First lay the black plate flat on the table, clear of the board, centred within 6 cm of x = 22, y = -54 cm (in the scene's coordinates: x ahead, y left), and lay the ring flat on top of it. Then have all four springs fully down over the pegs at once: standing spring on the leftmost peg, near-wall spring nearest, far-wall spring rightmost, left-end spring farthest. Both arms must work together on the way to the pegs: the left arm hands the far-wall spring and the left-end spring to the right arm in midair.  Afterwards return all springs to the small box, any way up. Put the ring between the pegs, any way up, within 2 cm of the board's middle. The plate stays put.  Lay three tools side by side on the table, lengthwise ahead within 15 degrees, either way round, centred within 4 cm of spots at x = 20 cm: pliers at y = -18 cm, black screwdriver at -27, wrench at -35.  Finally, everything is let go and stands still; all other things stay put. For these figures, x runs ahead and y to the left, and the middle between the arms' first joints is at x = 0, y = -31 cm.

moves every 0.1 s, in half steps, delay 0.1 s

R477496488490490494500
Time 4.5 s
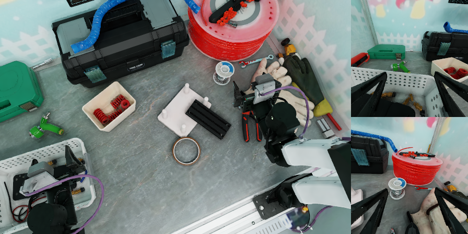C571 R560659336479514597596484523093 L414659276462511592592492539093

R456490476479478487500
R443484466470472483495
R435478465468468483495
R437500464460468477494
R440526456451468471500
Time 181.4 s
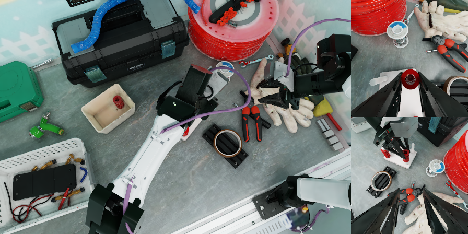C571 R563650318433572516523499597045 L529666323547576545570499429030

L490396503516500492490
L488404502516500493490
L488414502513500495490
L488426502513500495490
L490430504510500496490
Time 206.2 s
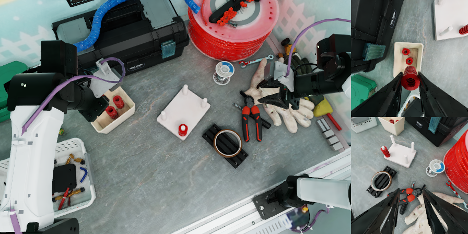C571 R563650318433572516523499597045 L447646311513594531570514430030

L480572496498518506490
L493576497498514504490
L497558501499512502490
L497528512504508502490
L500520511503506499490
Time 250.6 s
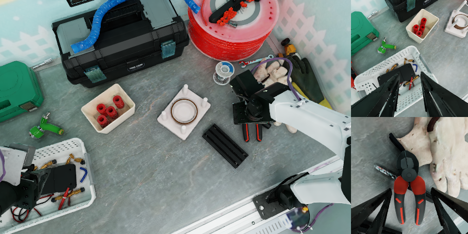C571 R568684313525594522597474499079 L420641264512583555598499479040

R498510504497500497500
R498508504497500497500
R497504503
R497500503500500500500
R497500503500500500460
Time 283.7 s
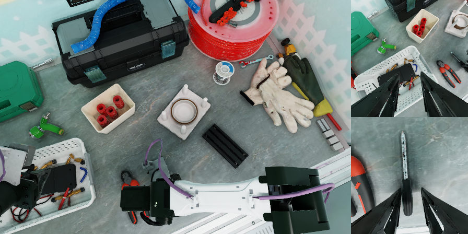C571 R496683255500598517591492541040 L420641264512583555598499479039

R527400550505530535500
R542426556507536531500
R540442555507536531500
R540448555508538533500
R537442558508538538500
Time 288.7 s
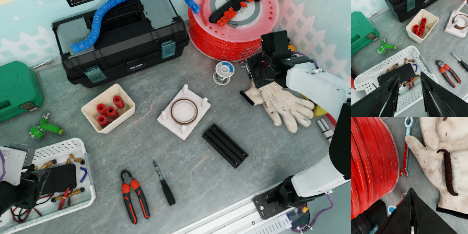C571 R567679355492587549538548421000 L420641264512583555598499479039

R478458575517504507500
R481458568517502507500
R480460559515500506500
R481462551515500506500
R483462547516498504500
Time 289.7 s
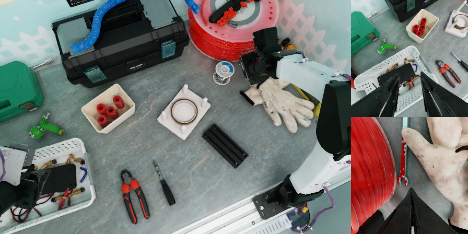C571 R566685358494590544537543418000 L420641264512583555598499479039

R477438551524494510500
R477438551524496510500
R477438551524496510500
R477438551524496510500
R479438552524496510500
R479438552524496510500
R480440550524496510500
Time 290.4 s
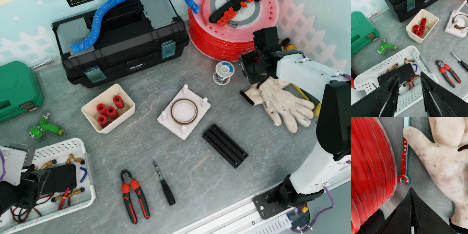C571 R565684359493589545537544418000 L420641264512583555598499479039

R482446544522496509500
R483446543522496509500
R483448543520496508500
R483448543520496508500
R483448543520496508500
R483448543520496508500
R483448543521496506500
R484448543521496506500
R485448541521496506500
R484448543521496506500
R484448543521496506500
R500500500500500500500
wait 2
R498496504
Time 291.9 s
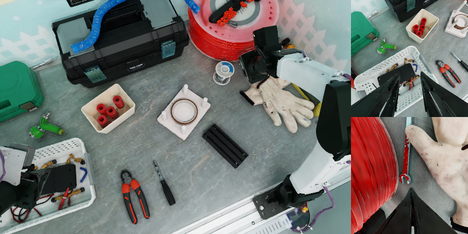C571 R565684358492589544537544418000 L420641264512583555598499479039

R498496504
R499498502502500501500
R500500500
hold
R498496504
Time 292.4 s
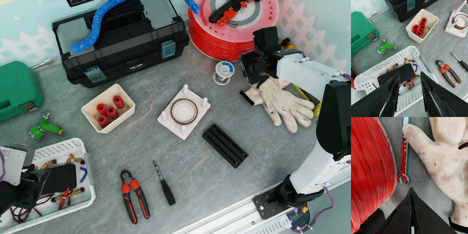C571 R565685358492590543537543417000 L420641264512583555598499479039

R498494506
R499494508
R499492508
R497494507
R497494507
R497492507
R499494508
R499492508
R499492508
R497492507
R497492507
R497494507
R496464524496496509516
R495436543492492519516
R492440546492492519514
R495454539497492514500
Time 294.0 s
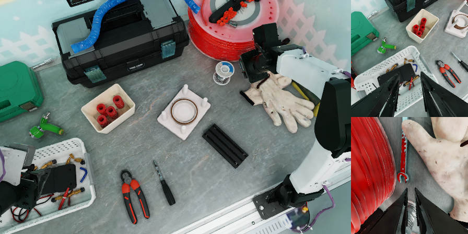C571 R564681362488591540536541416014 L420641264512583555598499479039

R498488510495494507500
R497500501497494503500
R498490510504496502500
R497476518510496502500
R496474520510496502500
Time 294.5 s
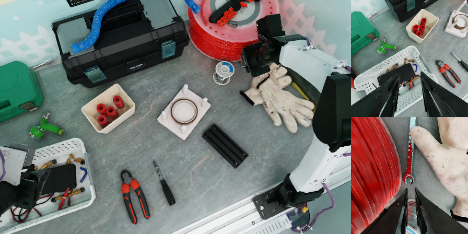C571 R565682361488593535536537414014 L420641264512583555598499479039

R494474519510496502500
R494474519510496502500
R496474520510496502500
R494474519510496502500
R494474519510496502500
R496474520510496502500
R496474520510496502500
R494474519510496502500
R494474519510496502500
R496474520510496502500
R496474520510496502500
R493494517504496502500
R491510516500496500500
R489522515498496499500
R489522515498496499500
R490510520500498500500
R489498521
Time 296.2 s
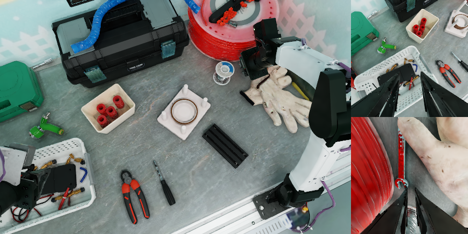C571 R565687360488595530536532412014 L420641264512583555598499479039

R490502520
R492508514500498500500
R493514512
R492520510498498499500
R495516507
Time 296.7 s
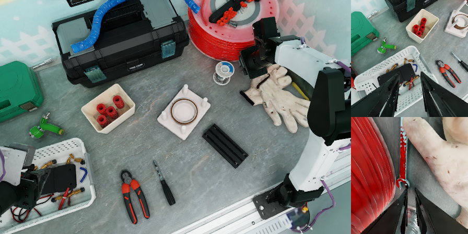C571 R565687361488594531536533413014 L420641264512583555598499479039

R497514503
R497514503
R497514503
R497514503
R497514503
R497514503
R497514503
R497514503
R497514503
R497514503
R497514503
R497514503
R497514503
R497514503
R497500503
R497488501
R499472502
R499456502
R492432514517496505500
R486410529535496510500
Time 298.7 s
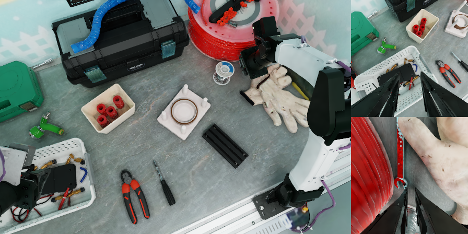C571 R565687359489596527536529411015 L420641264512583555598499479039

R486420535537496511500
R487428538533496509500
R484442543527496509500
R486460535519496506500
R489462526516498504500
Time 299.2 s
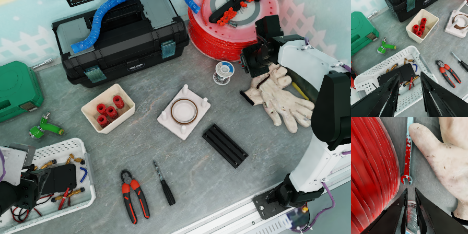C571 R565683361488593534536536414015 L420641264512583555598499479039

R492462519514498503500
R493462517514498503500
R493464517514498503500
R493464517514498503500
R493464517514498503500
R493464517514498503500
R493462517514498503500
R493464517512498503500
R494466515512498503500
R495468513510498502500
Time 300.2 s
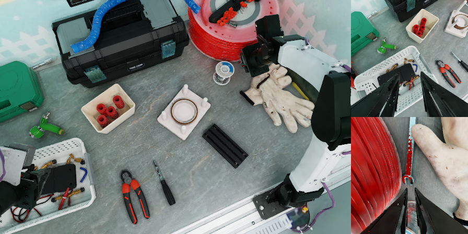C571 R565683361487593535536537414015 L420641264512583555598499479039

R495468513510498502500
R495466513510498502500
R495468513510498502500
R495468513510498502500
R495468513510498502500
R495468513510498502500
R495468513510498502500
R495468513510498502500
R495474511509498504500
R496484509506498502500
R497492507
R498498506
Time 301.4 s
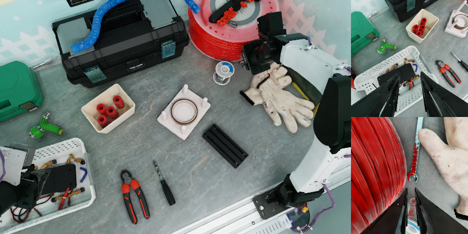C571 R564679362487591539536541416015 L420641264512583555598499479039

R498498506
R498498506
R498498506
R498498506
R498498506
R498498506
R500498504
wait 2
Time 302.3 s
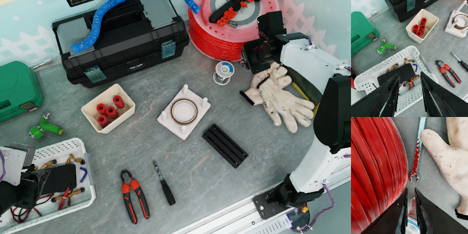C571 R564679363486591539536542417015 L420641264512583555598499479039

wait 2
R499522502496502500500
R499538502491504501500
R499548502489504500500
R501558498486504498500
R501560492486504498500
R501552492487504499500
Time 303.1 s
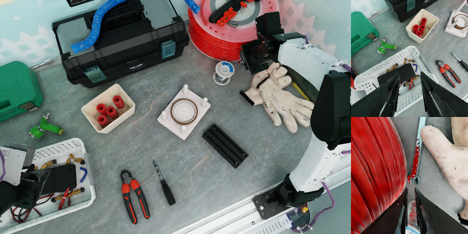C571 R564683364487592536537539415015 L420641264512583555598499479039

R503538493489504500500
R502534494491504501500
R503534493491504501500
R501538492489504500500
R502540490489504500500
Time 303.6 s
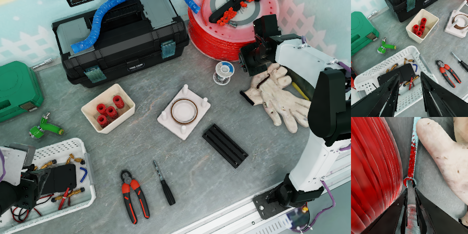C571 R564685363487593534537537415015 L420641264512583555598499479039

R502534490492504499500
R502526490492502499500
R502522490494502500500
R502522490494502500500
R502522490494502500500
R502522490494502500500
R504522491494504500500
R502522490494502500500
R502522490494502500500
R502522490494502500500
R502522490494502500500
R502522490494502500500
R502520490494502500500
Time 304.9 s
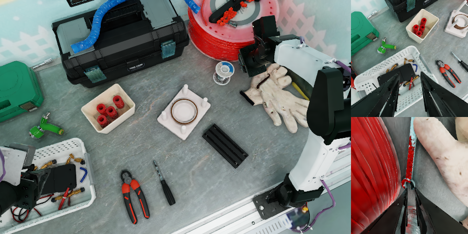C571 R564687363487594533537535414015 L420641264512583555598499479039

R501516492
R503516493
R501516492
R503516493
R501516492
R503516493
R501516492
R501516492
R501516492
R501516492
R503526488492502499500
R504538484490504498500
R505540483490504498494
R505540483487502499494
R504542480487502499494
R505544478487502499500
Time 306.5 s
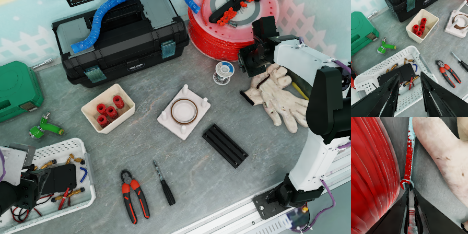C571 R564688363487593533536535414008 L420641264512583555598499479039

R503538482488500497500
R502530484490500498500
R502530484490500498493
R502532484490500498493
R504532484490500498494
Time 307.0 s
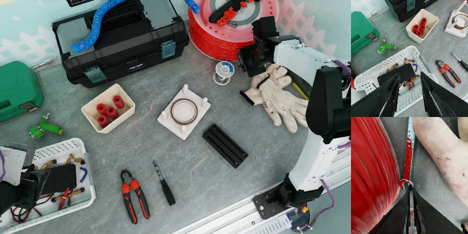C571 R564688363487593533536536414006 L420641264512583555598499479039

R504532484490500498494
R504532484490500498494
R503508488490500498494
R501486492492500499494
R500470496492500499494
R499454497492500499494
R500432500
R501414503
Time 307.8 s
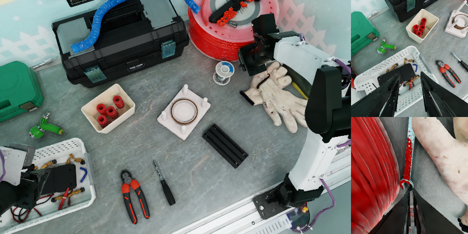C571 R564685363487595529536532412006 L420641264512583555598499479039

R501406498
R500396500
R502370486508500501494
R506346470510500502494
R506370470510500502494
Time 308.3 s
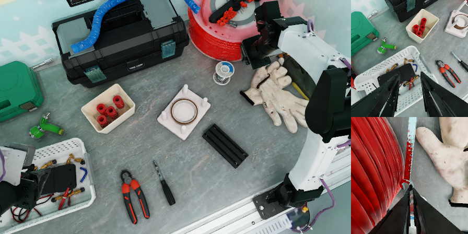C571 R564675361488596525536527411006 L420641264512583555598499479039

R505402476508500501494
R503442488506500500494
R502468490
R500470494
R502468496
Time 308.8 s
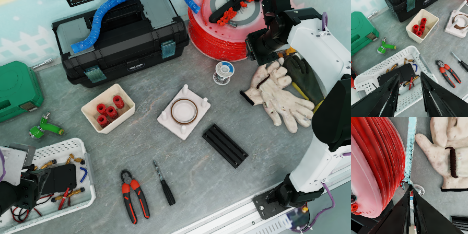C571 R564666359488596526536529411006 L420641264512583555598499479039

R502468496
R502468496
R502468496506500500494
R502468496506500500494
R503468499506500500494
R501468498506500500494
R501468498506500500494
R501468498506500500494
R501468498506500500494
R502468496506500500494
R514470471506490500494
R527472444506478500494
R540476419506468500494
R537476442506474500494
R533482446509470499494
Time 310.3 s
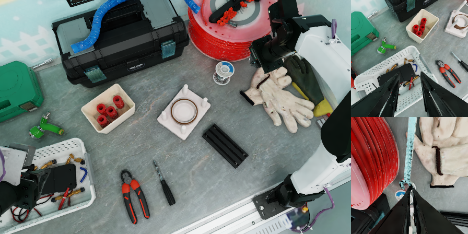C571 R569664349485596525544529415006 L420641264512583555598499479039

R527492440507464499494
R525506422503460497494
R516500414503458499494
R502496415504456500494
R489498411503456499494
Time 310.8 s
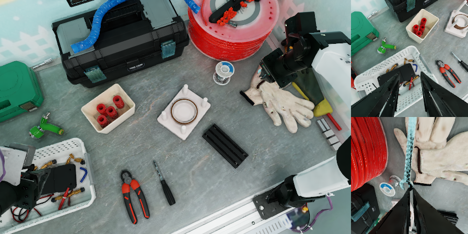C571 R572664336481596523560529425006 L420641264512583555598499479039

R475502408501454498494
R465504406499452497494
R460506412497454497494
R452506411496456498494
R449508412496458498494
